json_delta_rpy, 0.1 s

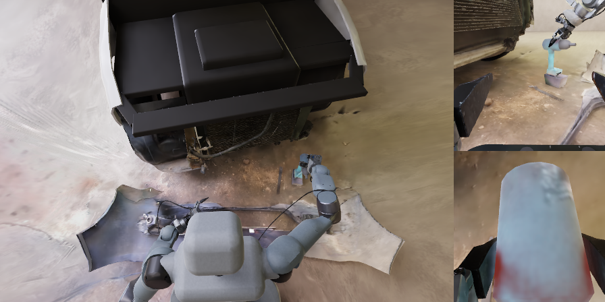R 676 -585 223, 64 -4 -76, -17 -98 -8, 68. L 374 57 320, 55 -83 5, -83 -56 -2, 89. Camera -91 -42 1652, 53 0 -85, -4 -100 -2

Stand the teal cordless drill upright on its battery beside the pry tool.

{"right": {"position": {"x": -2.3, "y": -1.1, "z": -0.6}, "rotation": {"roll": 0.1, "pitch": -0.7, "yaw": 0.1}, "grip": 0.27}, "left": {"grip": 0.89}}
